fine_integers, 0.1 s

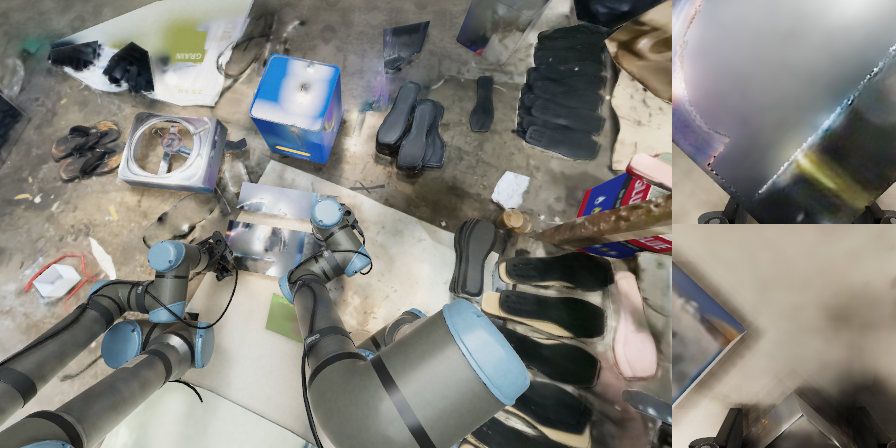R 347 -158 11, -6 6 -100, -75 -66 1, 74. L 245 174 9, 6 -7 -100, -75 -66 0, 69. Camera 190 -261 980, 22 8 -97, 11 -99 -5
34673,-15784,1097,-28297,12830,1333,7365,24472,17432,926,28242,-12820,1276,6902

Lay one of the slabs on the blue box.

34837,-15392,2003,-28208,12750,1322,4309,24776,17277,1718,28203,-12818,1429,4381
